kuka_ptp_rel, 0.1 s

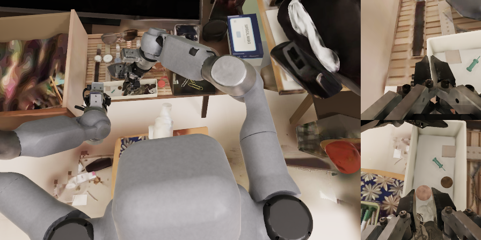R joints -152 -92 87 42 65 -11 -54, 578 170 30, -8 50 -86, 98 18 1, 23. L joints 150 42 -80 -105 -100 -6 -53, 598 269 34, 80 11 -60, -3 -97 -22, 5. Camera -47 -5 1139, 40 -3 -92, -10 -99 -1

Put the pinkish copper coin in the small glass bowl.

R: PTP_REL {A1 -0.30, A2 0.00, A3 0.01, A4 -0.18, A5 -0.13, A6 0.16, A7 0.04}
R: GRIP(22.3)
L: GRIP(0.6)
